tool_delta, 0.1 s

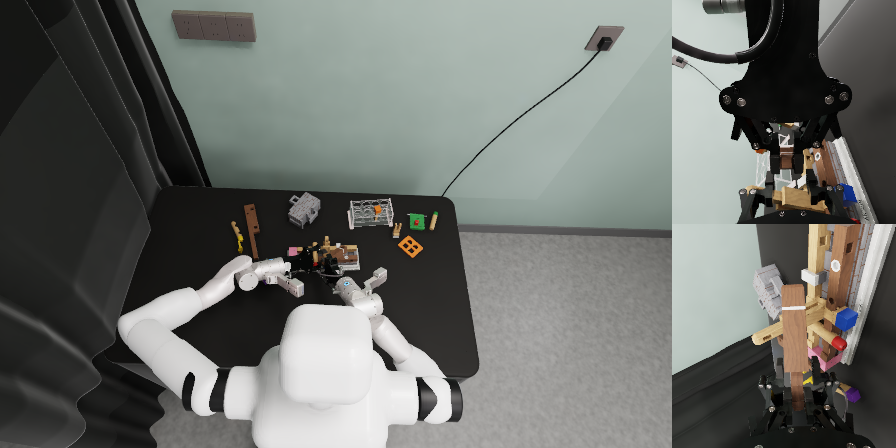R -3 1132 567, -40 50 77, -1 84 -55, 12. L -13 1157 600, 91 22 35, 1 84 -54, 33. Camera 1309, 2 85 53, 100 -3 0

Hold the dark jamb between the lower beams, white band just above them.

R500500501500500500488 L501498502500500501501
